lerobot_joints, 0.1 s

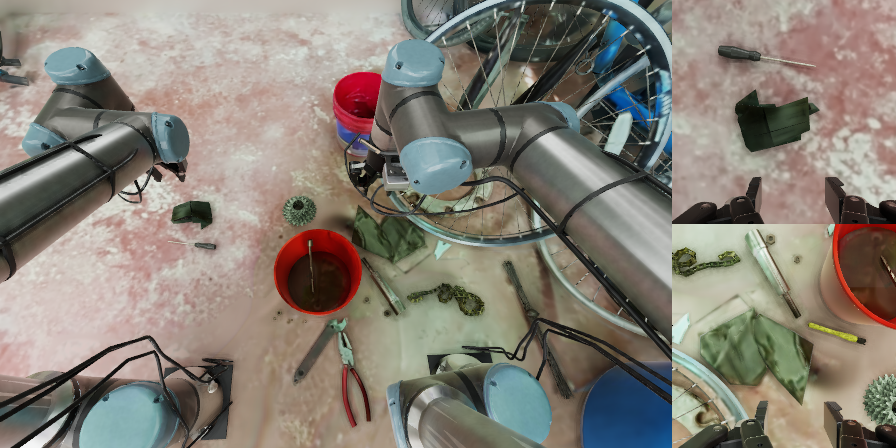R joints 98 -94 112 -107 -90 8, 420 -123 206, 0 0 -100, 0 100 0, 49. L joints 84 -80 109 -119 -90 -4, 523 392 128, 0 0 -100, 2 100 0, 55. Camera 83 0 758, 42 -4 -91, -4 -100 3
{"right_j1.pos": 97.5, "right_j2.pos": -94.5, "right_j3.pos": 111.8, "right_j4.pos": -107.4, "right_j5.pos": -90.1, "right_j6.pos": 7.6, "right_grip.pos": 56, "left_j1.pos": 84.4, "left_j2.pos": -80.5, "left_j3.pos": 109.4, "left_j4.pos": -118.8, "left_j5.pos": -90.5, "left_j6.pos": -3.9, "left_grip.pos": 63}

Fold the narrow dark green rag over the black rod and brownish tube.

{"done": true}
